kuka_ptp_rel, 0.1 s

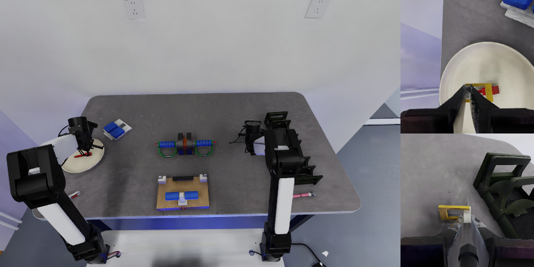R joints 3 123 64 29 25 -2, 538 -362 39, 78 -42 -47, -33 -91 26, 8. L joints 16 104 67 -12 -22 30, 426 484 94, 46 52 -72, 2 -82 -57, 4. Camera -126 -53 815, 64 -1 -76, -1 -100 0

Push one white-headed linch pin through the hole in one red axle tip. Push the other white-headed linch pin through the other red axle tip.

R: PTP_REL {A1 0.41, A2 -0.93, A3 -0.03, A4 -1.75, A5 -0.49, A6 -3.34}
R: GRIP(0.0)
L: PTP_REL {A1 -1.02, A2 -0.84, A3 0.73, A4 -4.09, A5 -0.74, A6 1.73}
L: GRIP(0.0)
